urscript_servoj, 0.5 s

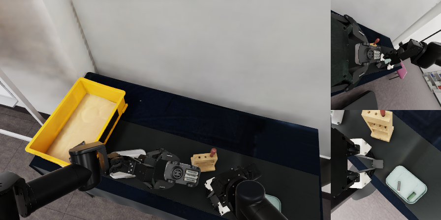R joints -41 -18 78 -56 -145 1 -62, 434 -107 11, -4 2 -100, -73 -68 1, 47. L joints -28 38 -65 -65 4 -24 -26, 452 61 193, 29 -79 -53, -90 -5 -43, 76. Camera 179 20 1058, 51 17 -84, 31 -95 0
servoj([-0.7210, -0.3149, 1.3597, -0.9756, -2.5245, 0.0253, -1.0763]) # right
rq_move(112) # right
servoj([-0.4817, 0.6675, -1.1260, -1.1349, 0.0680, -0.4233, -0.4570]) # left
rq_move(21) # left

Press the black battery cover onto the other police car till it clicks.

servoj([-0.7217, -0.3762, 1.3425, -1.1148, -2.5277, -0.0273, -1.1414]) # right
rq_move(254) # right
rq_move(145) # left
